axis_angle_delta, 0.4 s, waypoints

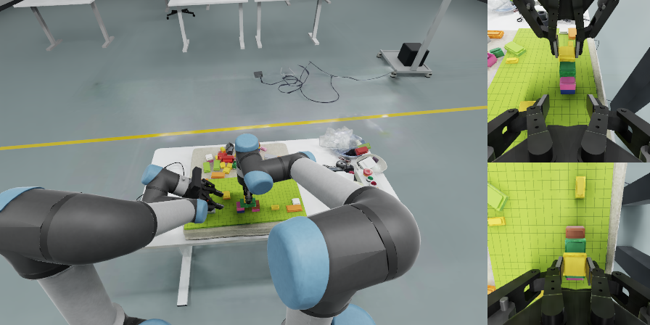R 475 -19 147, 0 0 -100, -100 -1 0, 29. L 471 95 143, 1 -77 -64, -100 -2 0, 50. Camera -100 12 946, 69 -2 -72, -6 -100 -3

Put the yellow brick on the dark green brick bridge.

right position: -0.1 0.0 -0.8; rotation: -0.02 0.08 1.00 0.6; gripper: 0.0
left position: 0.0 0.0 0.0; gripper: 5.0
